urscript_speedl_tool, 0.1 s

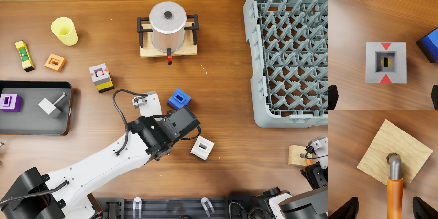R 433 841 81, -12 97 23, 92 2 38, 56. L -40 768 206, -14 86 49, 96 0 29, 91. Camera 898, -1 95 30, 100 1 0

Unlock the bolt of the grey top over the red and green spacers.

speedl(in_tool([0.007, 0.031, 0.016, -0.16, 0.01, -0.01]), a=5) # right
rq_move(102) # right
speedl(in_tool([0.000, 0.000, 0.000, 0.00, 0.00, 0.00]), a=5) # left
rq_move(3) # left
